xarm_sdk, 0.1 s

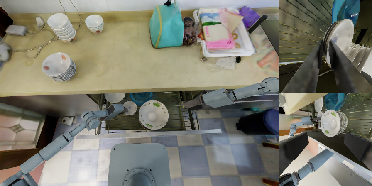R 466 -266 40, -6 69 -72, 6 -72 -70, 88. L 507 103 -223, 27 -56 -78, 35 -70 62, 13. Base. Head 0 68. Camera 304 0 643, 37 0 -93, 0 -100 0
right.set_servo_cartesian([466.3, -265.5, 39.7, -135.9, 0.4, 4.9])
right.set_gripper_position(850)
left.set_servo_cartesian([507.1, 103.0, -223.3, 141.6, 0.3, 26.2])
left.set_gripper_position(130)
base.move(0.0, 0.0, 0.0)
head.move(0.0, 68.2)

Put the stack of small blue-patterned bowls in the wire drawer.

right.set_servo_cartesian([466.4, -265.6, 39.7, -135.9, 0.4, 4.9])
right.set_gripper_position(841)
left.set_servo_cartesian([506.5, 102.7, -235.6, 141.6, 0.3, 26.2])
left.set_gripper_position(82)
